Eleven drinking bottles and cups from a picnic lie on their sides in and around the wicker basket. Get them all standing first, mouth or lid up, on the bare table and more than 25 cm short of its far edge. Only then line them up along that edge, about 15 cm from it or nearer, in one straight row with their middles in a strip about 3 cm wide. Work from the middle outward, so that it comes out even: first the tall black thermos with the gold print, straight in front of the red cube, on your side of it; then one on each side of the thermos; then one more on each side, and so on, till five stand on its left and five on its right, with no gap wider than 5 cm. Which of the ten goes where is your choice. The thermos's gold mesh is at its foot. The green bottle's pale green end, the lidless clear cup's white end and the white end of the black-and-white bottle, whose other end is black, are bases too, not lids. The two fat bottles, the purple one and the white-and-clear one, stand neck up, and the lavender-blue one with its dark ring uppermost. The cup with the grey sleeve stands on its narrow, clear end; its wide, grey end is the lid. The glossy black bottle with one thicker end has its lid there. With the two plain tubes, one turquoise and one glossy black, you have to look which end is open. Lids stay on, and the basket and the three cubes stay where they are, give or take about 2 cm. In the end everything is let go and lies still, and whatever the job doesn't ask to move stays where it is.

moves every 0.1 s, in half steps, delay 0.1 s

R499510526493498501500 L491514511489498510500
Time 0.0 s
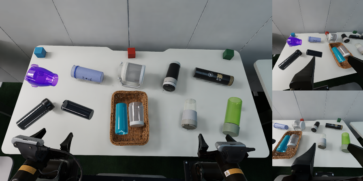C564 R578662280501551586600503497098 L432657285520548585598494480098

R497520551487494505500 L483526523480498520500
R494528572482494505500 L474538534472498529500
R493528580485496504500 L468542538468498532500
R491530579487500501500 L465542539468498532500
R489532578488500501500 L463538543470500533500
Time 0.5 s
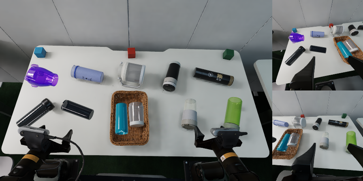C564 R576667290496560580600507500098 L428663289511564576598505481098

R485532579487502499500 L461538544471504531500
R481534577488504497500 L458538545470506528500
R477534575491506496500 L455538546471508526500
R479532576492508494500 L448536547471508526500
R477534575492508492500 L448534547472510525500
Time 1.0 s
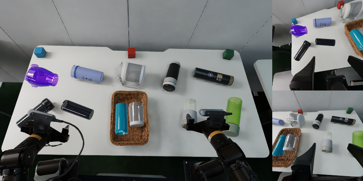C564 R572675305498569573600506498098 L420673296498582558595519476098

R473532576492508494500 L448534547471510522500
R470526577494508495500 L445536545471512520500
R468524578496510494500 L443536545471514520500
R468528578497510492500 L443536545472514518500
R468528576497510492500 L445536545473514516500
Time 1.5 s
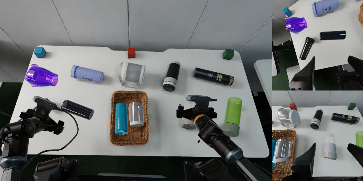C564 R568684318507575566600499491098 L410682304491592538590524464098

R468530576497510492500 L443536545473514516500
R467530575500510491500 L441538544474516515500
R467532573500510491500 L442540542474516515500
R472532573500512489500 L442538542474516515500
R475532572501512487500 L442538542474516515500
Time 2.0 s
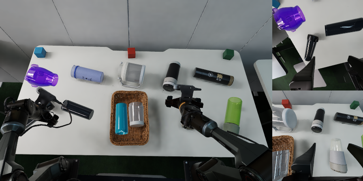C564 R561693332515577562599493484098 L399690311485597518584522450098

R475532570502514486500 L441538539474514515500
R475532570504514486500 L441538539472514514500
R477534571504514486500 L442540537473514512500
R487520549505508489500 L460528521481510509500
R489518543505508489500 L464526517482510507500
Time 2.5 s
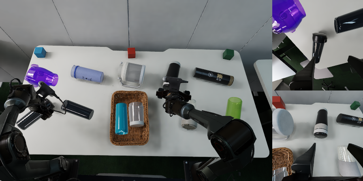C564 R555701345526576559596485477098 L388698320478597503577520439098

R490516542505508489500 L466524513480510506500
R489516545505508489500 L464524517479510508500
R492508532504506491500 L474516508484506506500
R497506527503506493500 L478514505487504505500
R498504525503506493500 L480514504488504503500
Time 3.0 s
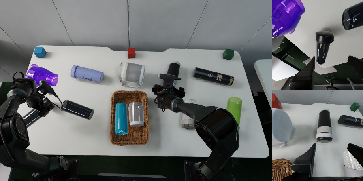C564 R552706352532574559594481473098 L382703323474596495572516433098

R498506525503506493500 L482514505488504503500
R498504523503504493500 L483512503488504503500
R498504519505504494500 L483510503489504504500
R498504519504504495500 L484510502489504504500
R498502519504504495500 L484510502489504504500
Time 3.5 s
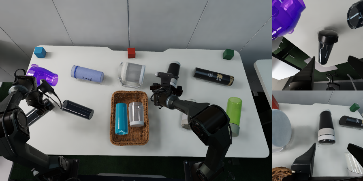C564 R551708356535573559593478471098 L379705325471595491571514431098

R500500520502504495500 L487510501490504502500
R502496514502504495500 L491506500492502503500
R502496510502502495500 L495504498493502501500
R505496504 L495502496
R503494503 L498502495
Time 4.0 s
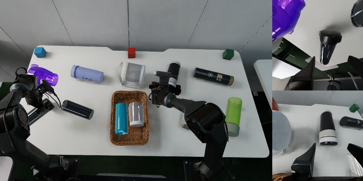C564 R550709358537572559592478469098 L377706326470595488569513429098

R505494504 L498502495
R503494503 L498502495
R503496503 L499502497
R501496503
hold
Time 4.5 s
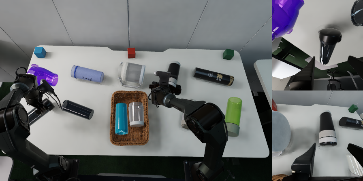C564 R551709358538571559592477468098 L377706326470594486569512429098

hold
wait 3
R511516520 L488524497
R520532538502500501500 L477548492502500501500
R519530535 L481546494
R522534534 L482548496
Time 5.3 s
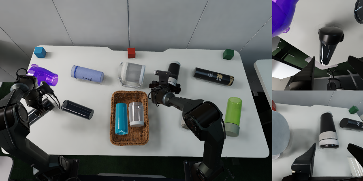C564 R552711361539570560592475469098 L375710324470594485569511428098

R519532530 L486546498
R517532530 L486546498
R514524522 L490536498
R511520520 L492530499
R510516517 L494526499
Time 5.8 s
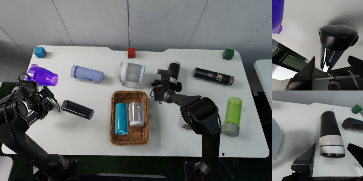C564 R555717366539570560592475469098 L372718324469594485568511428098

R511516516 L495524498
R511516514 L495522498
R510514513 L495520498
R510514513 L495522498
R510514513 L495522498
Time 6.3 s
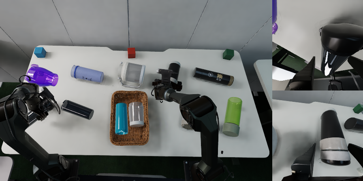C564 R557720369539570560592475470098 L371722323469594485568511428098

R509510510 L498518499
R506506507 L501510498
R505504504 L501506498
R503502503 L501504498
R504502502 L503504499
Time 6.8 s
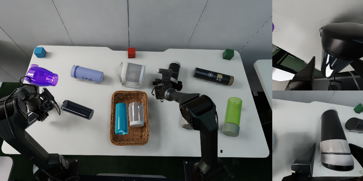C564 R557721370539570560592475470098 L370724323469594485568511428098

R504502502501502503460 L502504501503498499460
R502502501501502503460 L502504501503500499460
R502502501502502501460 L500502500502500501460
R500502500500500500460 L500502500502500501460
R500502500500500500460 L500500500502500501460
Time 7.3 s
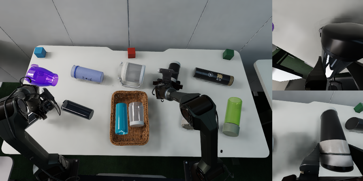C564 R558722370539570560592476469077 L371724323469594486568512428064

R500502500500500500460 L500500500500500500460
L502500501500500500460
L502500501
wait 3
R501474498498498499490 L501476498
R501448498497496497490 L501452498
R502440496490486487490 L499442502512492499490
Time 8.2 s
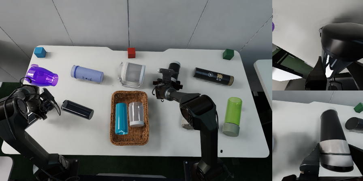C564 R558722370538570560592477469077 L370724323469594487568512428064

R505436498486476478490 L498440505521484496490
R509430500486468472490 L496446509530478496490
R513428501485466469490 L495452511533476495490
R515428500486466467490 L494456517537476497490
R518430499486466467490 L495456522538476497490
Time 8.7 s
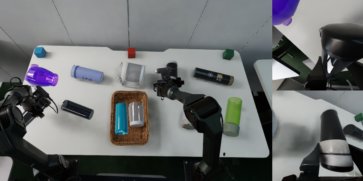C564 R558716368537574557592461492077 L370714323472596497576520438064

R519430497486468467490 L494458524540476498490
R521430496486468467490 L491460525541476496490
R521432496484468467490 L490460526541476496490
R521432496484468467490 L490460526541476496490
R520434496483466469490 L490460528541476496490
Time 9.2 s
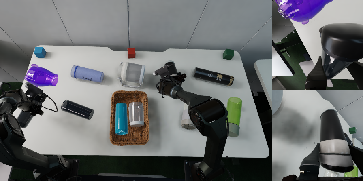C564 R560710367537574555580444522077 L369709326473595516585531458064

R517434497485466469490 L488462527541474496490
R517434497485466469490 L487462529540474498490
R518436495485466469490 L487462529542474499490
R518438495485468469490 L487460529542474499490
R518438493485468469490 L484460530543474502490
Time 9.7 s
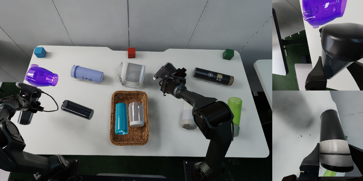C564 R562704366539575554557435550077 L368705329472590533591536481064

R518440495485466469490 L484460530543474502490
R516440494485466469490 L484460530543472502490
R516442494485466469490 L483462529541472501490
R517442492484466471490 L483462529540472503490
R517444492484466471490 L483464529542470504490
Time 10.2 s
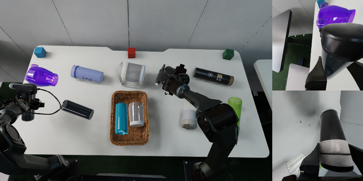C564 R565700364540575553528435571077 L367702333466581547593536506064

R517446492484466471490 L483464529541470505490
R516448494485468469490 L484464532541470505490
R516450494483468469490 L484468532539470506490
R517452492483468470490 L484474530538470504490
R514454493483466470490 L484480526536468503490
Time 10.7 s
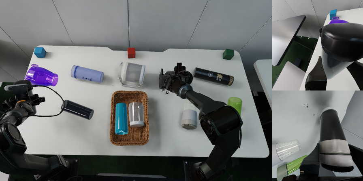C564 R567696362542575551499444583077 L365699336455569557589533530064

R516454494484466471490 L485482524536466503490
R516458494483466470490 L485484524536466503490
R517462492483468470490 L485484524538466504490
R517464492481468470490 L483486523538466504490
R517466492481468470490 L484486521538468504490
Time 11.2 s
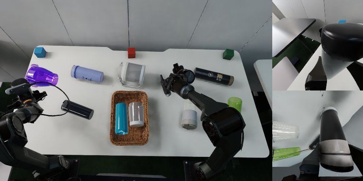C564 R569694361544574550468461586077 L364700340442557558580525554064

R517468492481466470490 L485486519536468503490
R517472492481466470490 L487486520536466503490
R516474494482466468490 L487484520538466504490
R515474496482466468490 L487482520540466505490
R514474498482466468490 L486480518539466506490
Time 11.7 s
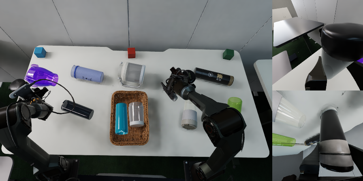C564 R571695359547574548441486579077 L363702342429545554564511576064

R511486500488476477490 L488492517528476506490
R508494501496486485490 L490500513518486504490
R508500501501496492490 L491506509511494505490
R505500502504498495490 L493500510509498504490
R503498503 L496496514508500506490
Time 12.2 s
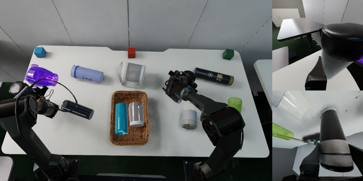C564 R572697358549573548430499572077 L361705342422539549553502585064

R501502503 L497496516506500505490
R500506500 L498502514505500504490
R501508498 L499502513
R499512497 L500506511
R499516497 L501510512
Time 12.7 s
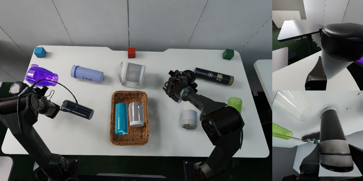C564 R573697359550571550430499572077 L360705343420535549553502585064

R497516497 L501510512
R498516495 L502508510
R497516492 L503508508
R497516492 L503510508
R497516492 L503510508
